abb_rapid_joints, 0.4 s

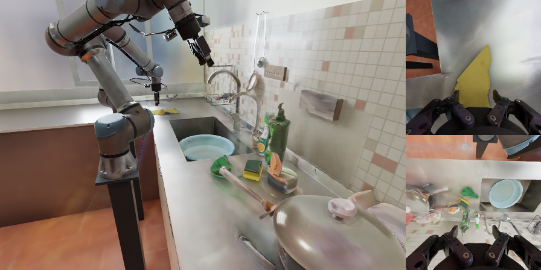R joints 46 -126 110 -95 -70 -41, 377 -338 635, 49 -1 -87, -2 100 -2, 88. L joints 123 -90 133 -129 -94 44, 242 579 263, -2 -10 -100, 17 98 -10, 88. Camera 130 -1134 701, 25 89 -38, 96 -28 0
T_ROB_R: MoveAbsJ [45.7,-126.4,110.1,-95.2,-70.5,-41.2], vmax, fine, tool0;
T_ROB_R: g_MoveTo 87.6;
T_ROB_L: MoveAbsJ [123.5,-89.8,133.0,-128.9,-93.7,44.3], vmax, fine, tool0;
T_ROB_L: g_MoveTo 87.6;

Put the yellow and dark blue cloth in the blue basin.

T_ROB_L: MoveAbsJ [123.9,-88.2,133.8,-131.2,-93.7,44.7], vmax, fine, tool0;
